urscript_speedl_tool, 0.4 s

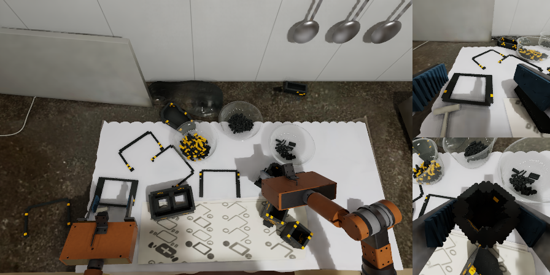R 213 693 171, -23 80 55, 97 15 19, 62. L -257 685 88, -3 38 93, 100 3 2, 88. Camera 798, 1 92 38, 100 -1 0

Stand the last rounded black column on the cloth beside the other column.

speedl(in_tool([-0.118, 0.252, -0.145, 0.08, 0.16, -0.36]), a=5) # right
rq_move(194) # right
speedl(in_tool([0.000, 0.000, 0.000, 0.00, 0.00, 0.00]), a=5) # left
rq_move(0) # left
